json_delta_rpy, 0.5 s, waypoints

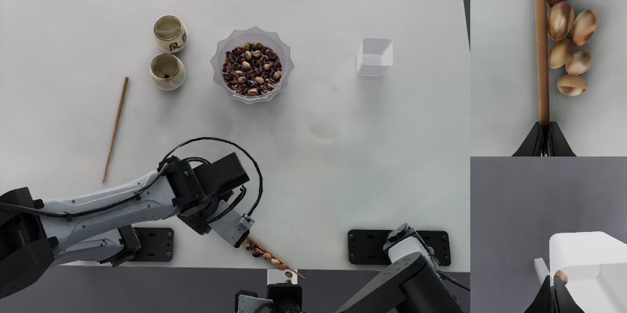R -103 -42 -67, 28 9 -96, 96 -1 28, 2. L 66 92 20, -11 -16 -98, -81 58 0, 6. Camera -14 12 872, 23 5 -97, 1 -100 -4

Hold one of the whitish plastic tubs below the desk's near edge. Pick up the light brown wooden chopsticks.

{"right": {"position": {"x": 0.5, "y": 32.7, "z": -0.4}, "rotation": {"roll": -0.1, "pitch": -0.2, "yaw": 0.5}, "grip": 0.00}, "left": {"position": {"x": -16.7, "y": 12.4, "z": -2.9}, "rotation": {"roll": 0.5, "pitch": 0.5, "yaw": 0.4}, "grip": 0.02}}
